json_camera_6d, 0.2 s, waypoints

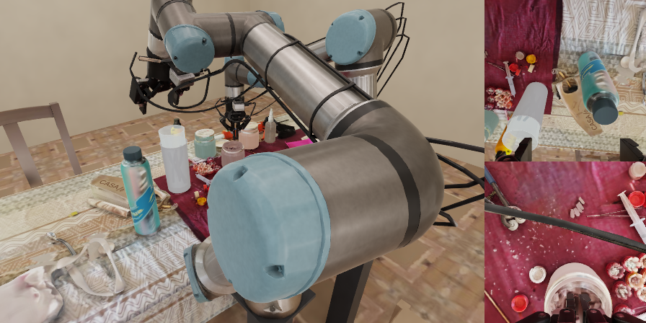R -28 -107 1232, 0 87 50, -98 10 -17, 8. L -215 -141 763, -30 58 76, -74 36 -57, 87. Camera 688, 0 -86 -50
{"right": {"position": [-0.028, -0.107, 1.232], "rotation": [0.200, 0.487, -0.850, -0.980, 0.103, -0.172], "gripper": 0.008}, "left": {"position": [-0.215, -0.141, 0.763], "rotation": [0.601, 0.732, -0.321, -0.740, 0.359, -0.569], "gripper": 0.087}}

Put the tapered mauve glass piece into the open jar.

{"right": {"position": [-0.032, -0.096, 1.246], "rotation": [0.199, 0.487, -0.851, -0.980, 0.103, -0.171], "gripper": 0.000}, "left": {"position": [-0.215, -0.141, 0.763], "rotation": [0.601, 0.732, -0.321, -0.740, 0.359, -0.569], "gripper": 0.088}}
